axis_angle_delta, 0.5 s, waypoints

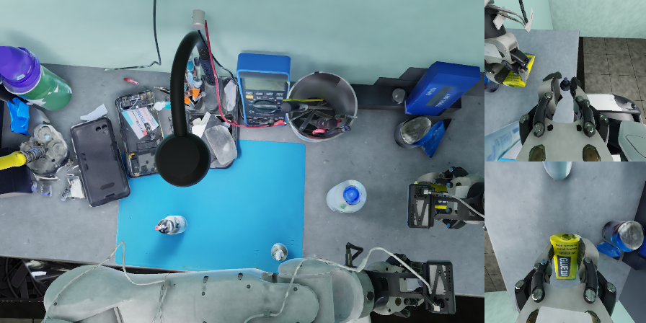R 320 -286 50, 8 42 -90, 100 -4 7, 45. L 176 -260 116, 3 -86 -51, -100 -4 2, 15. Camera 290 1 890, 11 6 -99, 1 -100 -6

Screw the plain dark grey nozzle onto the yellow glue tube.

right position: -5.9 6.2 6.3; rotation: 0.95 -0.10 -0.31 33.3; gripper: 0.0
left position: 1.6 12.2 10.9; rotation: -0.02 -0.02 -1.00 30.2; gripper: 0.0
